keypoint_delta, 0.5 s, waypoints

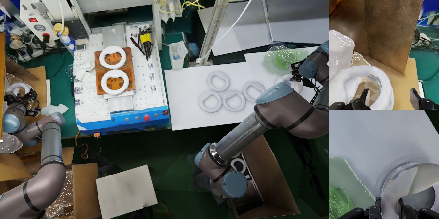R 749 1169 536, -1 100 -2, -41 -2 -91, 28. L -768 1131 423, -27 63 73, 94 -1 35, 68. Camera 1220, 0 96 28, 100 0 0

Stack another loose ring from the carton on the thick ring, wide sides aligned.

R500510500512501529486500470 L483513528510515488502517484
